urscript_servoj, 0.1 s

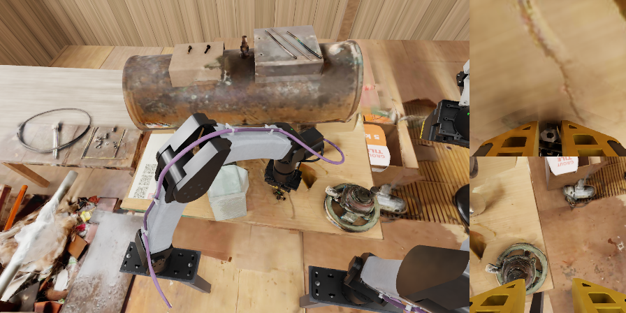R joints -24 77 96 -84 -5 -12, 254 -350 297, 43 -10 -90, -20 -98 1, 29. L joints -51 122 88 -53 -2 -31, 257 -65 12, 4 -2 -100, -34 -94 0, 12. Camera -90 -20 694, 54 14 -83, 14 -99 -7
servoj([-0.4233, 1.3396, 1.6754, -1.4609, -0.0894, -0.2080]) # right
rq_move(175) # right
servoj([-0.8956, 2.1369, 1.5346, -0.9285, -0.0272, -0.5484]) # left
rq_move(223) # left

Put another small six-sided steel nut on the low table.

rq_move(176) # right
servoj([-0.8947, 2.1099, 1.5292, -0.9282, -0.0289, -0.5472]) # left
rq_move(234) # left
